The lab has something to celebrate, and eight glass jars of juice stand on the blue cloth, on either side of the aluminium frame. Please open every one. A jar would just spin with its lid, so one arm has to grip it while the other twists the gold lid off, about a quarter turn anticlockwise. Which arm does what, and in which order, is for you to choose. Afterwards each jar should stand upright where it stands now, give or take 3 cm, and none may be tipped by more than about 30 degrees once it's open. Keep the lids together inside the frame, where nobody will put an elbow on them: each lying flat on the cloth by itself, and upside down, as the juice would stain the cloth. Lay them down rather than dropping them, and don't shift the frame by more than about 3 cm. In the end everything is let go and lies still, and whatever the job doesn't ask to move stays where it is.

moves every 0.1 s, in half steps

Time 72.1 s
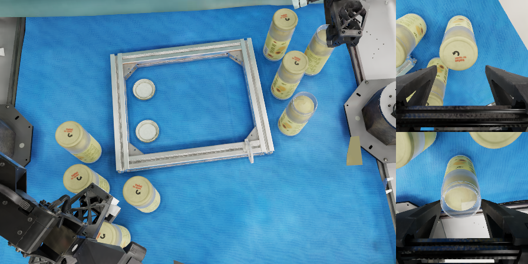C572 R566663362500600500506500600056 L450654256500600499445500416062

R500498500500500500511 L510522505
L506528504
R500482500502500500500 L500534504
R500466500 L496540506
R498442504 L494538505
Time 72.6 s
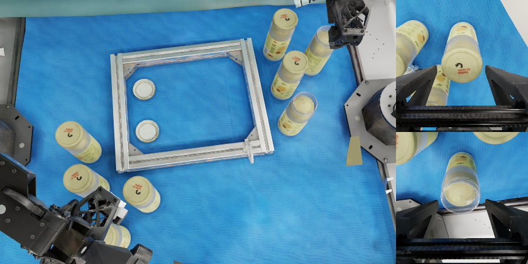C572 R567661362500600499507500600062 L452659256502600500445501417062

R494430505 L494534505
R484434503505500508500 L493524507
R474442500509498513500 L494516505
R460456495511496517500 L493510507
R447466490512494519500 L493508507
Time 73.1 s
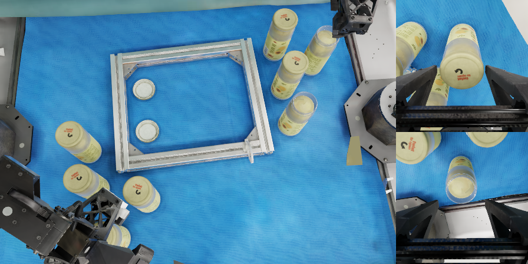C572 R564650361494600503507497600062 L452662256502600500445501417062

R435476487514492523500 L494506503502498502478
R427480484514490527500 L496504504500496502478
R421488481514490529500 L496504502500496502486
R417496479514490529500 L496504504500496502486
R416504475512490527500 L496486504502498502486
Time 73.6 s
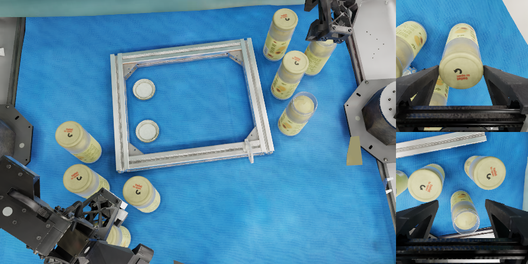C572 R548648358475596512503488599062 L452662256502600500445501416055

R414508475510490527500 L496470504
R439510481504492518500 L498468502
R443512481505494516500 L500444502494496498490
R435514481504494518500 L498420502488494495490
R438516479505492516500 L498416504488494495490
